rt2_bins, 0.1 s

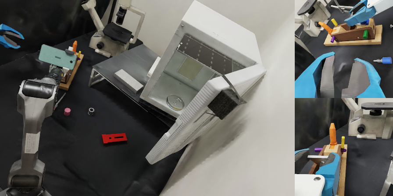R 521 105 136, 86 47 -21, 48 -88 -1, 43. L 365 252 200, 78 -40 -47, -61 -63 -48, 30. Camera -174 -509 867, 74 13 -66, 47 -80 37

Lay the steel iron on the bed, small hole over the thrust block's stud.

0 128 128 128 128 128 128 209 128 128 128 128 128 128 204
